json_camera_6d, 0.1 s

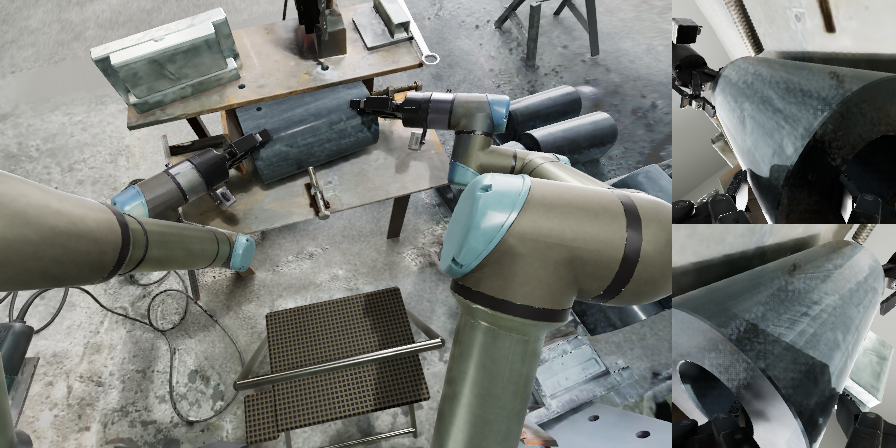R 51 -277 809, -92 -17 36, -38 14 -91, 70. L -171 -190 778, 66 -55 51, -52 16 84, 70. Camera 730, -5 -45 -89
{"right": {"position": [0.051, -0.277, 0.809], "rotation": [-0.110, 0.975, 0.191, -0.383, 0.135, -0.914], "gripper": 0.070}, "left": {"position": [-0.171, -0.190, 0.778], "rotation": [0.544, 0.821, 0.175, -0.516, 0.162, 0.841], "gripper": 0.070}}

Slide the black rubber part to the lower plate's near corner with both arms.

{"right": {"position": [0.052, -0.273, 0.812], "rotation": [-0.109, 0.976, 0.191, -0.386, 0.135, -0.913], "gripper": 0.070}, "left": {"position": [-0.171, -0.190, 0.778], "rotation": [0.543, 0.821, 0.175, -0.516, 0.162, 0.841], "gripper": 0.070}}
